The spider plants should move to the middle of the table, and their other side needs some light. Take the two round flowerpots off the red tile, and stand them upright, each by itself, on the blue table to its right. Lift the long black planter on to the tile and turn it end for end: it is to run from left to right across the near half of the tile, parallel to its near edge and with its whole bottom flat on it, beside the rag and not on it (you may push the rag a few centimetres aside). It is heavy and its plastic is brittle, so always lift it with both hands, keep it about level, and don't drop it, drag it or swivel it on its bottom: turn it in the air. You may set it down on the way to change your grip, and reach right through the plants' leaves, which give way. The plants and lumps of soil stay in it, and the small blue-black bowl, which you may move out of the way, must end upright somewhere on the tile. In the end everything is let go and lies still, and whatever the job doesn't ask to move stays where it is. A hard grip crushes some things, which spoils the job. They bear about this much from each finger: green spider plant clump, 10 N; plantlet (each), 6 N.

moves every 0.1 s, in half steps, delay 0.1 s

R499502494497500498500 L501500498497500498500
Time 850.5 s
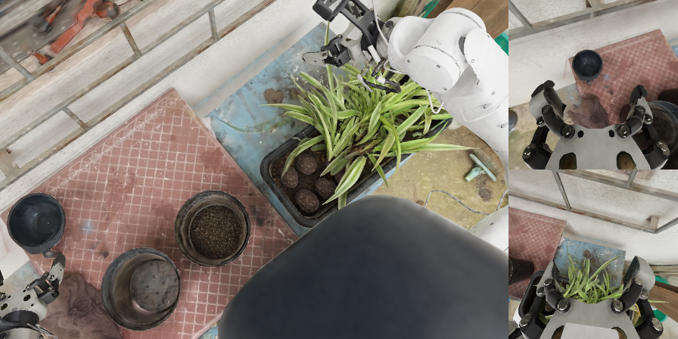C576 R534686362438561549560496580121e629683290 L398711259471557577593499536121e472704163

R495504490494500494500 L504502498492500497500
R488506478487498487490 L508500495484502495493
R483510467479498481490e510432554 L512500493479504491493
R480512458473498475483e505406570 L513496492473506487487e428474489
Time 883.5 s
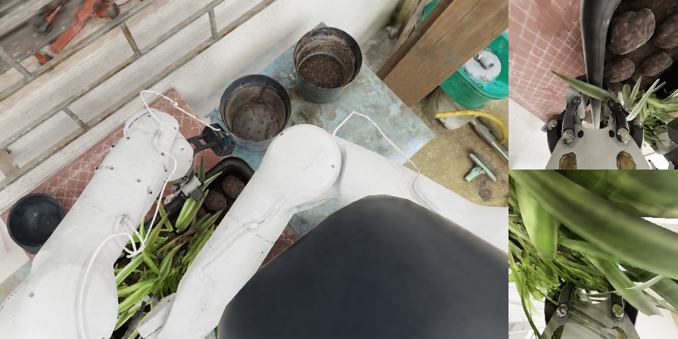C576 R463737236482598509564518425018e523657291 L472735295512598487563482425018e450628241

R488496507 L506502499
R488496507 L506502499
R488496507 L506502499
R488496507 L507502500
R488496507 L507502500
R488496507 L506502499
R488496507501502503517 L506502499500502500518
R488496507501502503517 L506502499500502500518
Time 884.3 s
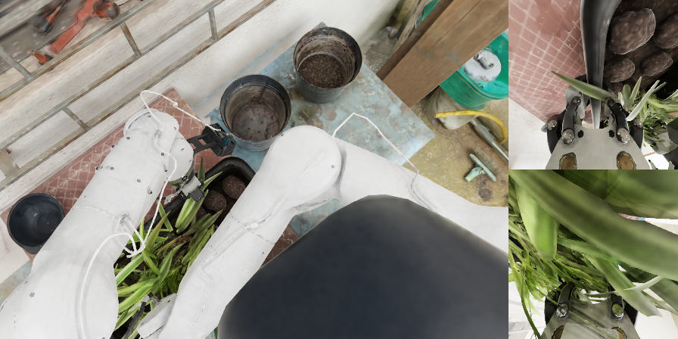C576 R463737236482598509564519425019e524658290 L472735295512598487563482425019e450628241

R491496506501502503514 L506500499498502499514
R497498501
hold
hold
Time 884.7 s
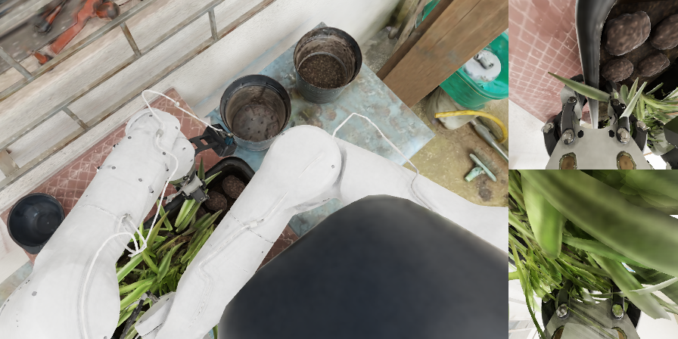C576 R462737237481598510563520425034e524658291 L473735295512598486563481425034e450628241

hold
R501488498 L499490502
R504478498 L498480503
R509454497 L495452508
R514436497 L489432510
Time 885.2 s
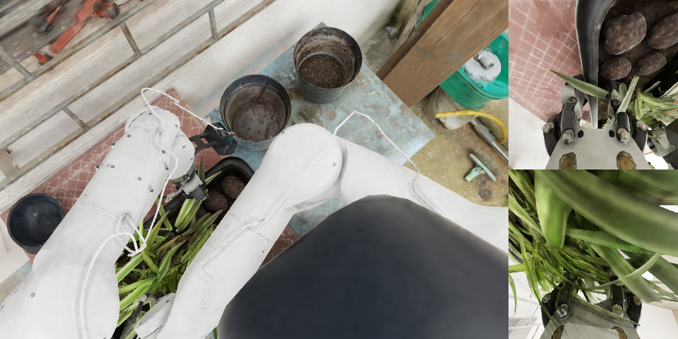C576 R462733236481598510563520425034e524657292 L473733295513598486563481424034e450626241

R537434495485490497500 L480410513503498499500
R560440496470482495500 L474400511
R578454520466478494500 L442412498510490499500e447456446
R586466537466474494500 L418430483517482499500e423462421
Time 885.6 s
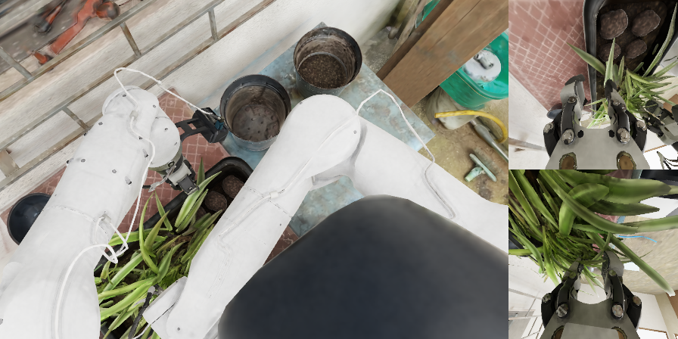C576 R472721236483598494570508429034e532654302 L468716297513598487564482425034e447617236

R585478564476478496500 L403444466517476496500
R576480581487482501500 L405450462517476496500
R568478590492484502500 L400458456517474499500
R562476595493484503500 L399462453517472499500e438494390
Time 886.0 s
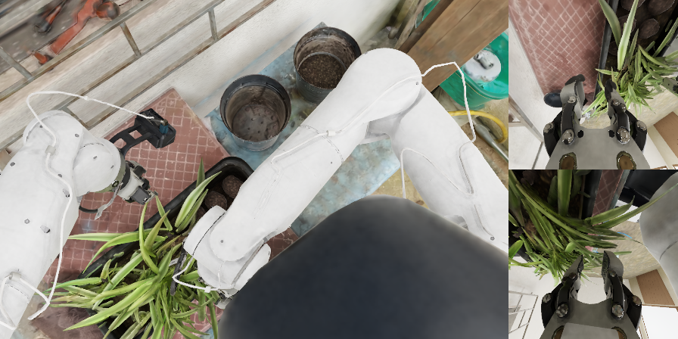C576 R488716249487596477582497442034e554654318 L449705291516599502575489435034e432610218

R551474602494484506500 L398464451518470498500e443508386
R545470603493484507500 L403466451519470496500
R537468605493484507500e601454518 L403466451518470498500
R532468604495486508500e587444509 L401468450518468498500
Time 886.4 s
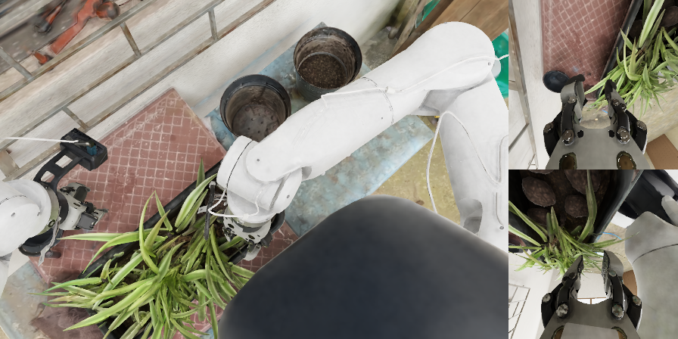C576 R499710268487594469589498455034e576650325 L429698281515597518587496450034e422611196

R527474598498490506500 L416474457516472498500e482526407
R522480584497492505500 L430478461513478499500e487528425
R514486552496494502500 L456486476509486497500
R508490536499498502500e517468499 L470490483506490499500
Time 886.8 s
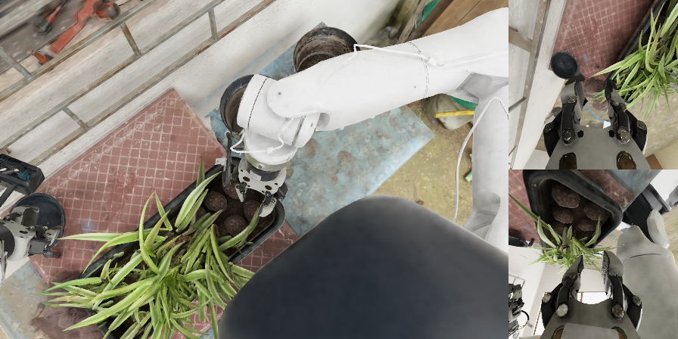C576 R504705286486593465593501464034e590643326 L413693273512595530594499466034e419614179

R505496515e507474500 L485494493
R502500511 L495498497
hold
hold
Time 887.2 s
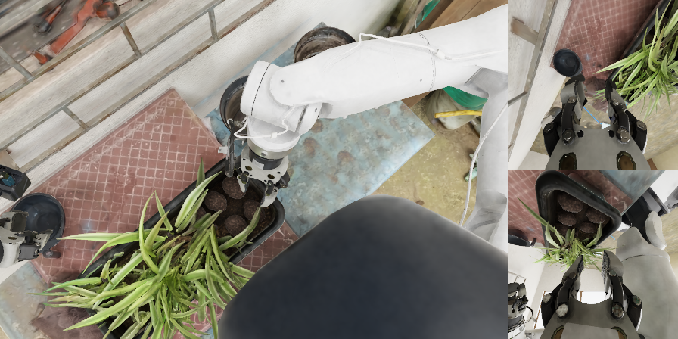C576 R504704289486593465594501465034e591640326 L410692272511594532595500469034e419615176

hold
hold
hold
hold
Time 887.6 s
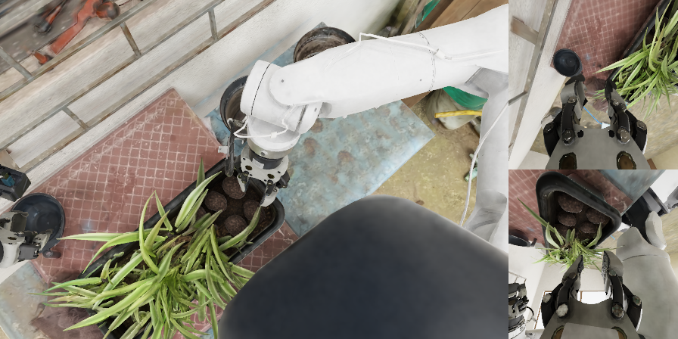C576 R505704289486593465594501465034e591640326 L410692272511594532595500469034e419615176

hold
hold
hold
hold
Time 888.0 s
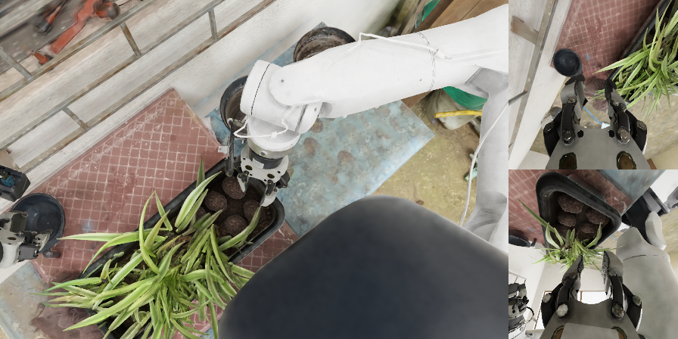C576 R505704289486593465594501465034e591640326 L410692272511594532595500469034e419615176

hold
hold
hold
hold
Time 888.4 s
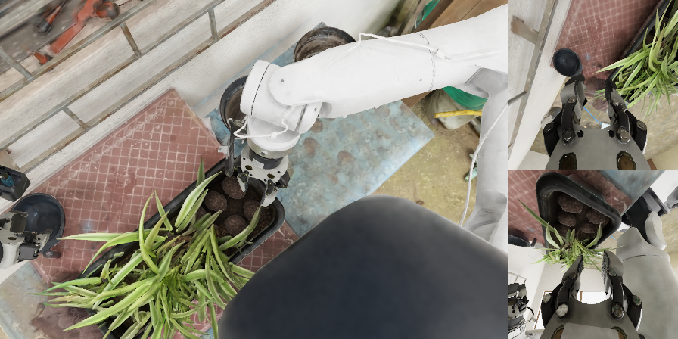C576 R505704289486593465594501465034e591640326 L410692272511594532595500469034e419615176

done
